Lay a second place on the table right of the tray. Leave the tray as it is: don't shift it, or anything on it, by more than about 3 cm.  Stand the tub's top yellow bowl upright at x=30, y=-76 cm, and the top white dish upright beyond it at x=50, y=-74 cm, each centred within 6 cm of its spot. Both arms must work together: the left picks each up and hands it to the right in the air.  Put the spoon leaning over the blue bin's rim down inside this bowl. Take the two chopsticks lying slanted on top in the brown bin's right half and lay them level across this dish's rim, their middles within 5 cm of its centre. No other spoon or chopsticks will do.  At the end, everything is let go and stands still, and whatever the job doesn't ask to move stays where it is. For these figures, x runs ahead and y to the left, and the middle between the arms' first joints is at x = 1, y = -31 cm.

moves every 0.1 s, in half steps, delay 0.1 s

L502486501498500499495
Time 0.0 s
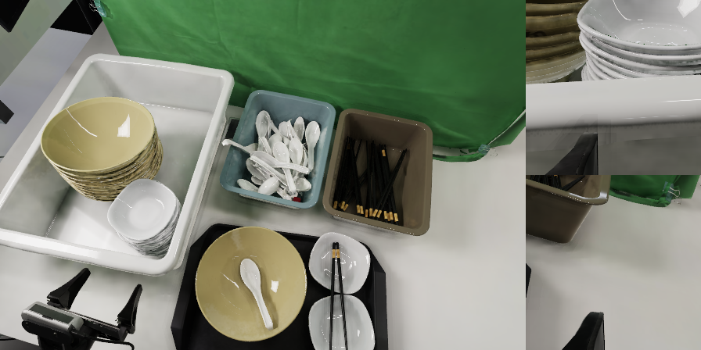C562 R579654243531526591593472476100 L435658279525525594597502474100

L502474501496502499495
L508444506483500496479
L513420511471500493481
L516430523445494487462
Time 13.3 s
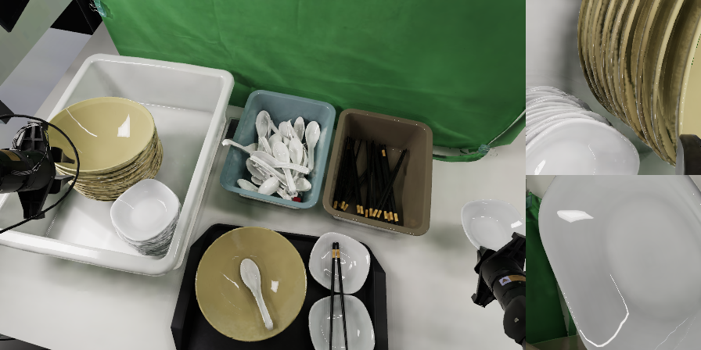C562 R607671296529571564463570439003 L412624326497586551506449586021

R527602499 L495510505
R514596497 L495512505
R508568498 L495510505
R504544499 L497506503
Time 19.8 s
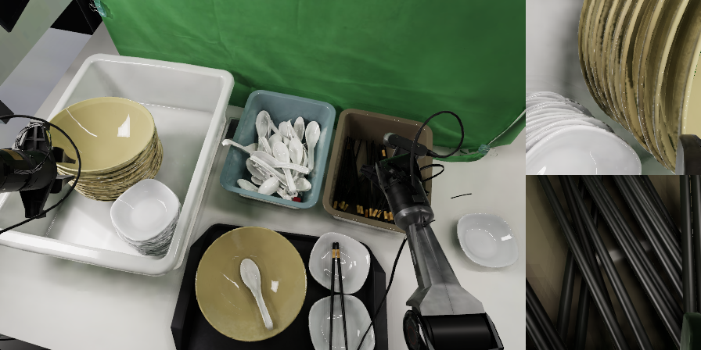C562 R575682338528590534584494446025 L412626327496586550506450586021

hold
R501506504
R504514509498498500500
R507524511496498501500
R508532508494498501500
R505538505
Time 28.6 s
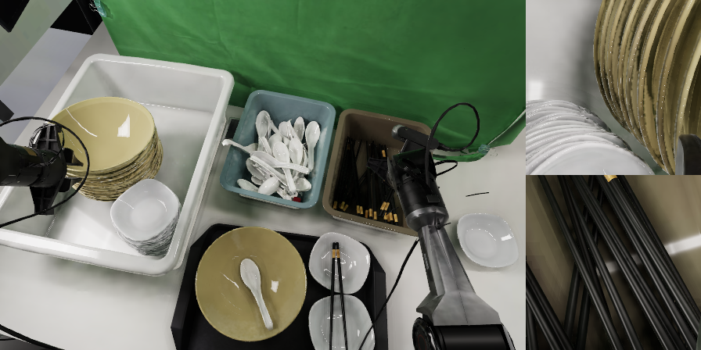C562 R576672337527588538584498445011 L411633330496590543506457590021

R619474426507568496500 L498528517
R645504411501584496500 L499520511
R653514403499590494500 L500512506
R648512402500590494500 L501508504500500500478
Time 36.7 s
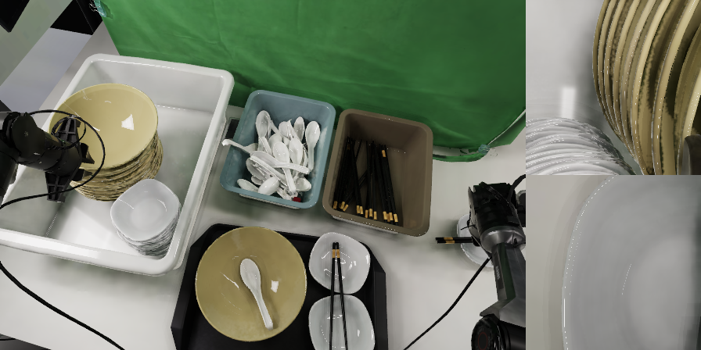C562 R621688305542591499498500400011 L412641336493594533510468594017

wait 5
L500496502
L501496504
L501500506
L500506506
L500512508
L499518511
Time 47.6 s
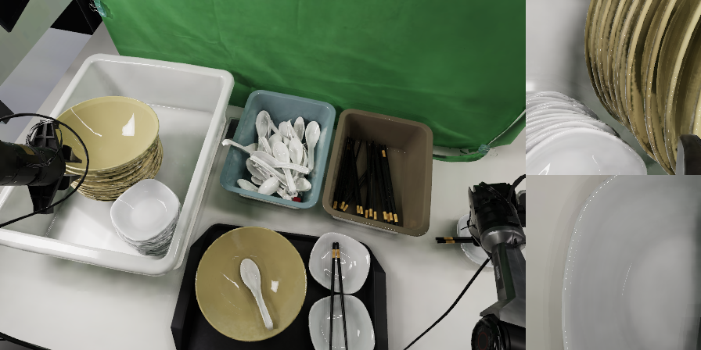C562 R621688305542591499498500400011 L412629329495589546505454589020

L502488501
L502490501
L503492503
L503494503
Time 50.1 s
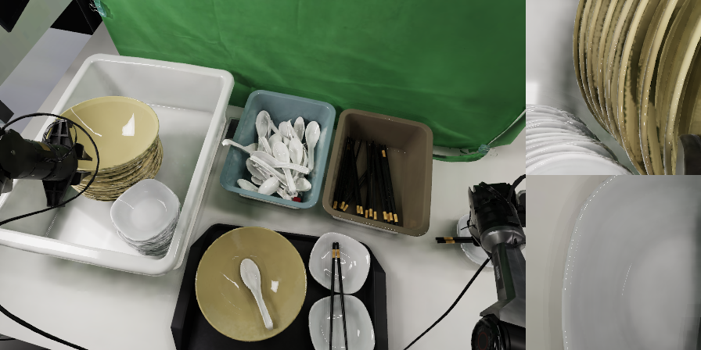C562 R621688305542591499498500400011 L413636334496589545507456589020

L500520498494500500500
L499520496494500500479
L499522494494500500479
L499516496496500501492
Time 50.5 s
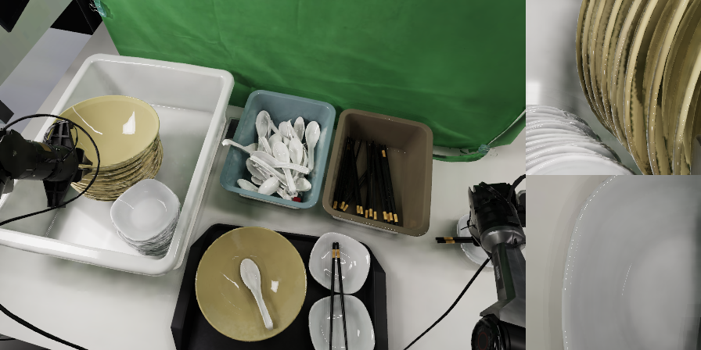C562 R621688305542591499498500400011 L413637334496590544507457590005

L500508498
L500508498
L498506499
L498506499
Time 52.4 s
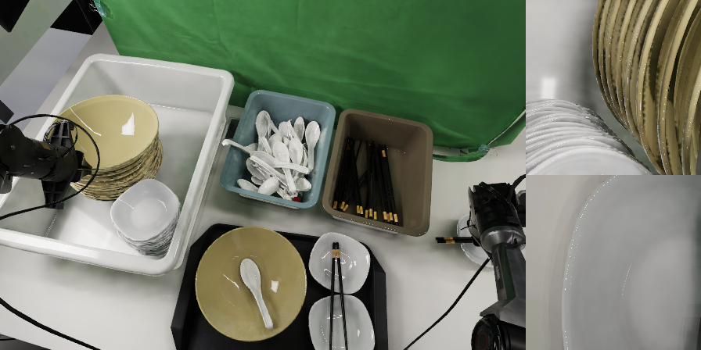C562 R621688305542591499498500400011 L413637333497592539507461592003

L502448514518500499498
L501454512516500500498
L501454512516500500498
L501454512516500500498
L501454512516500500498
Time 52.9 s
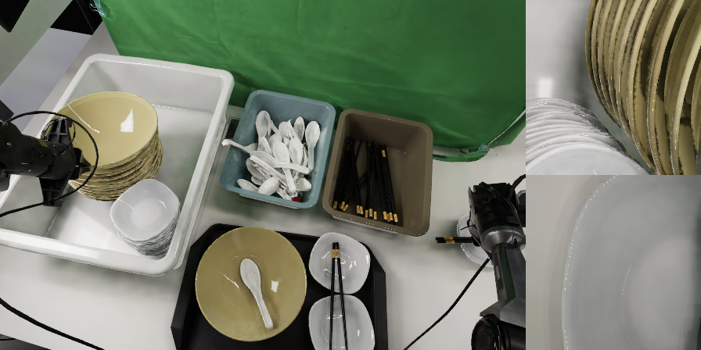C562 R621688305542591499498500400011 L413635333497591540507460591003

L501460510514500498498
L500472506510500499498
L499486504
L501496504
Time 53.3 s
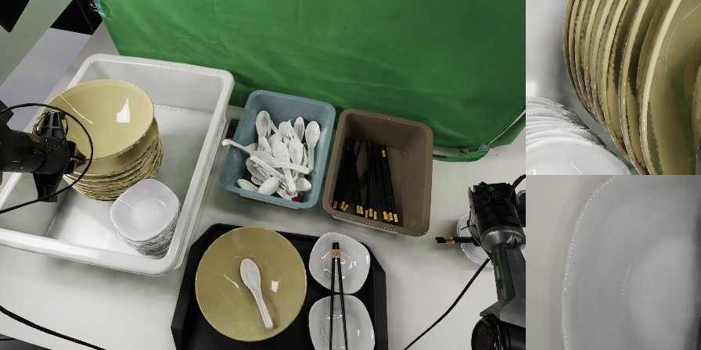C562 R621688305542591499498500400011 L413630334496589545507455589003

hold
hold
hold
hold
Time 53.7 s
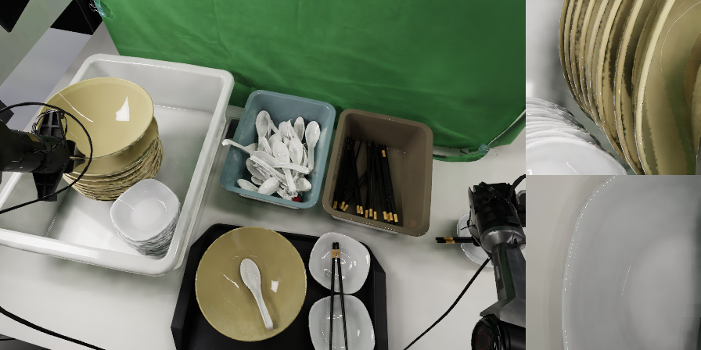C562 R621688305542591499498500400011 L413629334496589546507454589003

hold
R500500500498500500514 L500490500503500497498
R500500500498500500513 L500480502505498497498
R500500502500500500507 L505450503515498492498
L509424502522498488498
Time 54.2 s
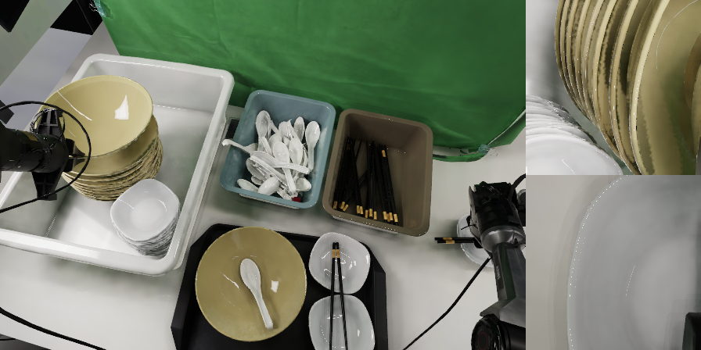C562 R621688305543590500498501400023 L413628335497588548506452588003

R498490499 L550428485520510489498
R497478497 L591444469516522490498
R494446491 L626474453505534495498
R488416486502496501500 L645496446499540496498
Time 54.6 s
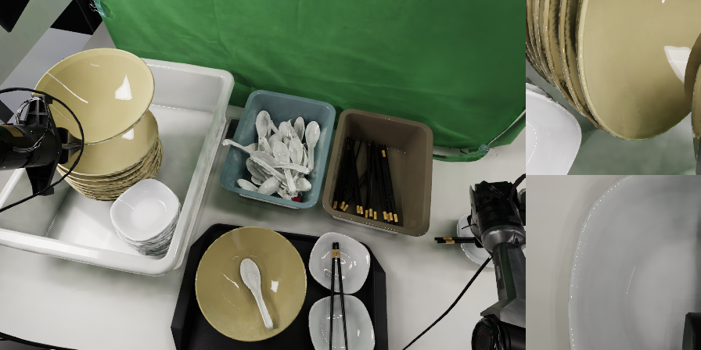C562 R621686305543590500498501400023 L421615333505581558508441581003

R467392477509484504500 L646516440493542498498
R447384470514470505500 L638526436492540502498
R417390459518456508500 L629534432495538503498
R399400460525444508500 L623538431495538505498
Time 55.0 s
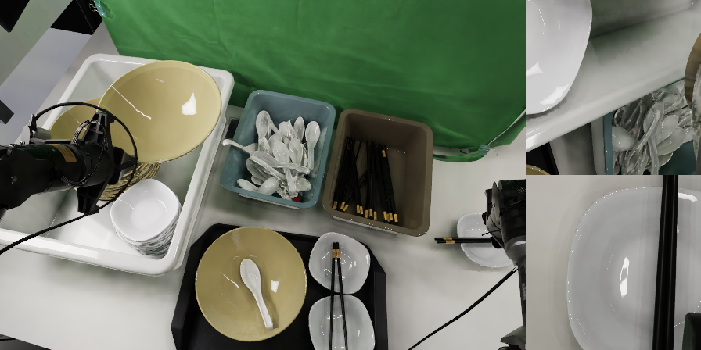C562 R617668300541591508507506400023 L447616323521581554526442577003

R380410460528442512500 L615542432497536505498
R373418462529446515500 L609546433499536502498
R364430460526458520500 L602554431499534502498
R359438458520466524500 L597558428499534504498
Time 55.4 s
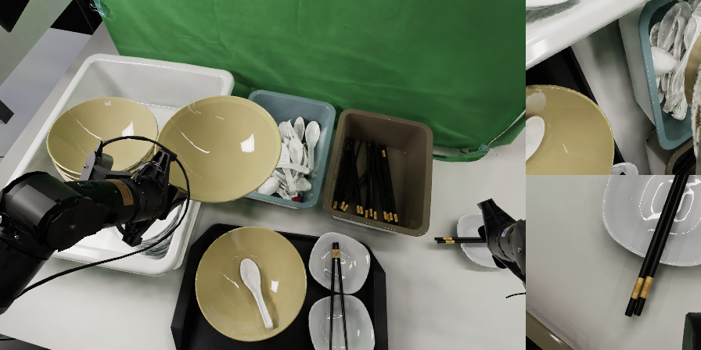C562 R600652293530590532533522408023 L469623311531583547543444571003

R354450455515476527500 L595562426501532504498
R351458451512482530500 L593564427501532504498
R347466444508488533500 L583560436501528504498
R349468442505492536500 L574556444501526504498
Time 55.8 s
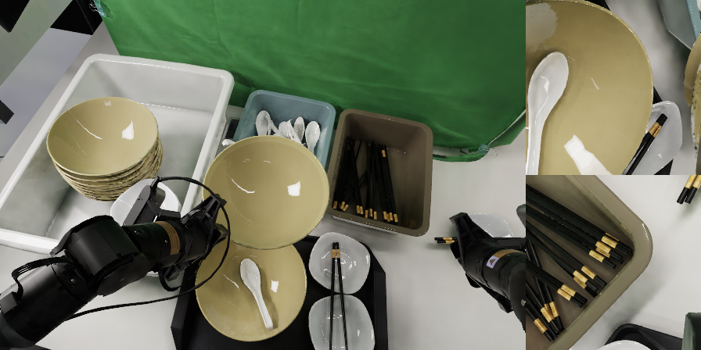C562 R577642286512589545542536417023 L485632297539583539556445562003

R349468442505492536505 L554548461499518504498
R351468441505492536505 L537538474499514504498
R352468439505492536500 L517526487501508506498
R353468441505494536500 L509518494501504506498
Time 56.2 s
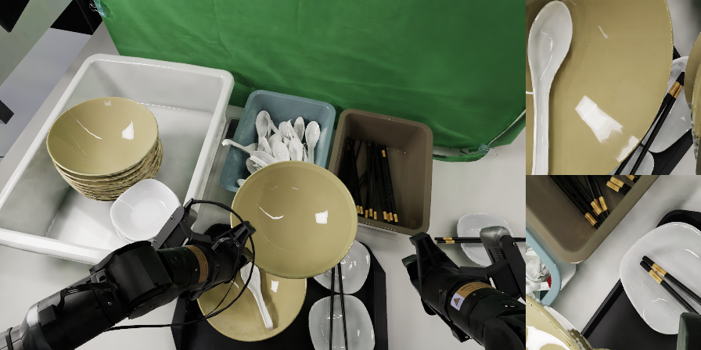C562 R552635277494586550537548421027 L494637290543583535562445556003

R368480451502494532500 L503514497
R385490461501496527500 L500514500
R423508482500498516500 L500514502
R453520502502500510500 L500514500
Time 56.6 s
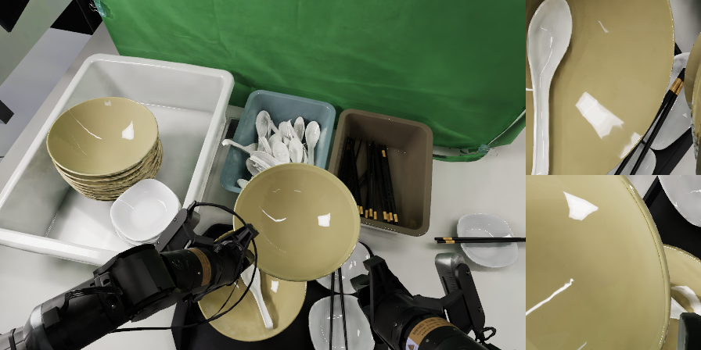C562 R531631269478583551531556423027 L495638290543583535562445555003

R477518508 L500512500
R487512507 L500508500
R491508504 L500504500
R493508504
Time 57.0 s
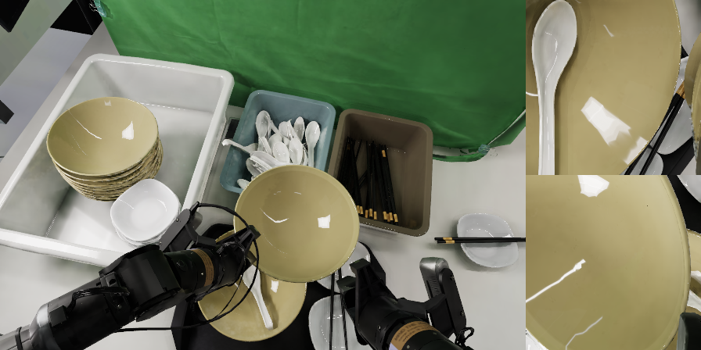C562 R527632270476582552529558423027 L495639290541584535564446555003

R493508504
R492508502
R492506502
R494506501
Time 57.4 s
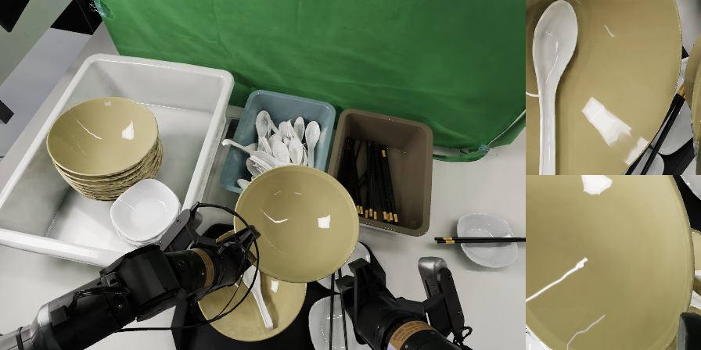C562 R527632270476582553529558424027 L495639290541584535564446555003

R498504500
hold
hold
hold
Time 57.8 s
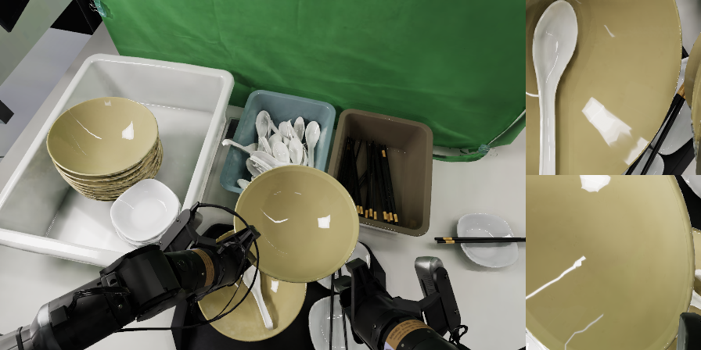C562 R526633270476582552529558424027 L495639290541584535564446555003

hold
R498508507
R494518516
R489538530
R485552539498500500500
R484554541
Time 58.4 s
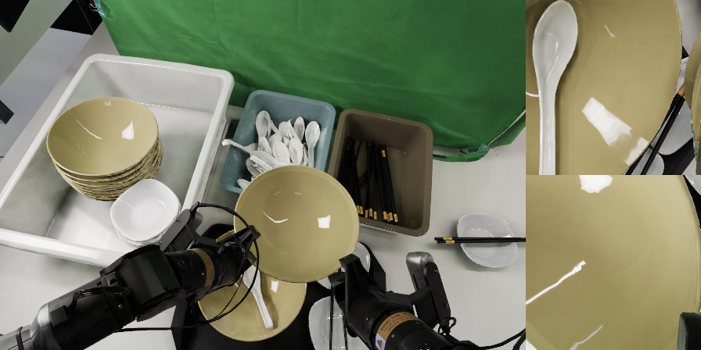C562 R525637273476582552530557424027 L495639290541584535564446555003

R485548537
R489538530
R494530524
R498516515500500502472
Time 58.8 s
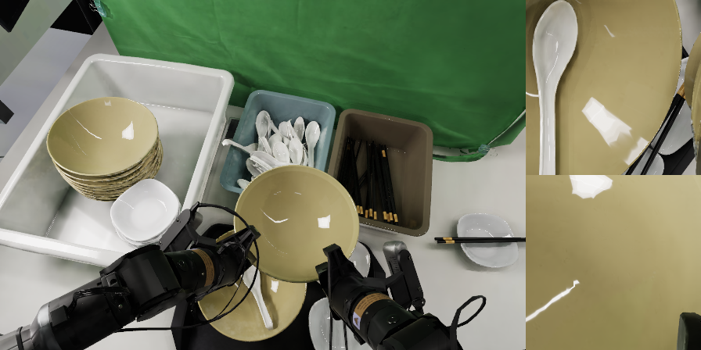C562 R522646278476583551531556423027 L495639290541584535564446555003

R502506508500500502472
R503500503500500502487
R501496504
R501496504
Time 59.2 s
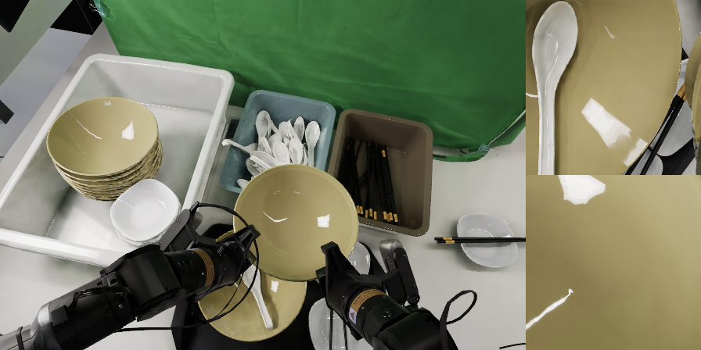C562 R522648279476583551530556423004 L495639290541584535564446555003

R501496504
R501496504
R500496502
R500496502
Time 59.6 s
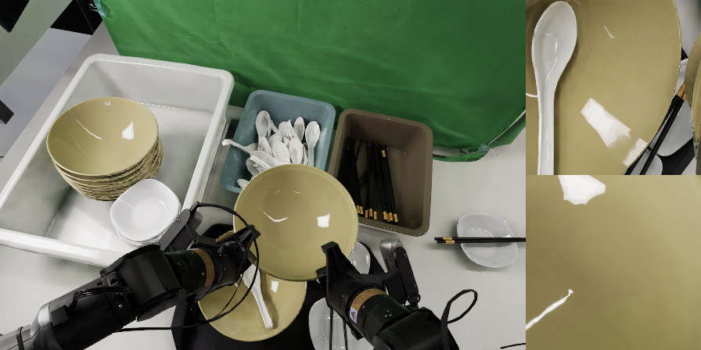C562 R522648280475583551530556423004 L495639290541584535564446555003

R500496502
R500496502
hold
hold
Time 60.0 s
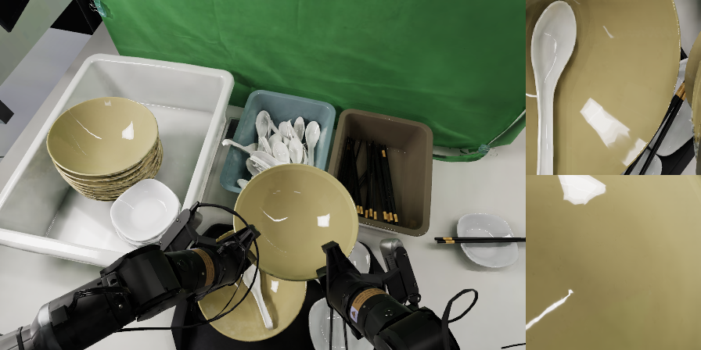C562 R522648280475583551530556423004 L495639290541584535564446555003

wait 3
L500500498500502500524
L500502500500502500524
L498502499500500500515
R498494500 L493508498
R499494502 L493508498495496503500
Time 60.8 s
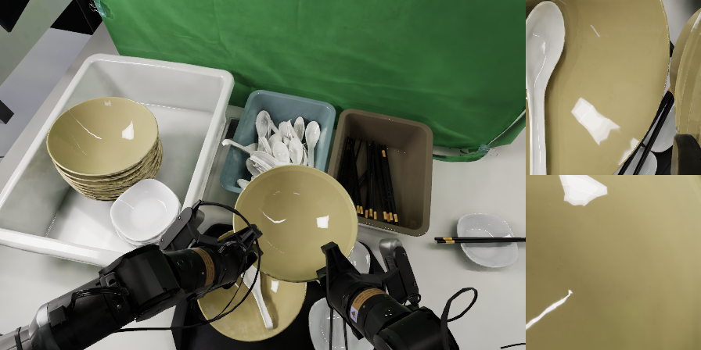C562 R522648279475583550532556423004 L496638290543583536564444552025

R500494502 L493510498495496503500
R498494500 L488500493497496503500
R498494500 L483488490
R500494502 L467466498501504506500
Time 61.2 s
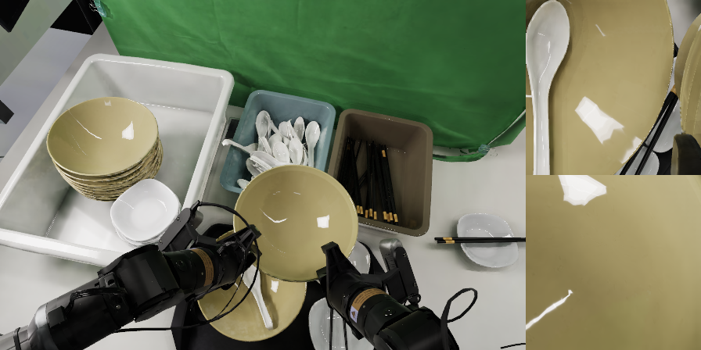C562 R522648279475583550531556423004 L495638290542583536564445554025

R499494502 L452448506508512508500
R498496500 L438458549519526520500
R500496500 L430478588528538530500
L426496616534550537500
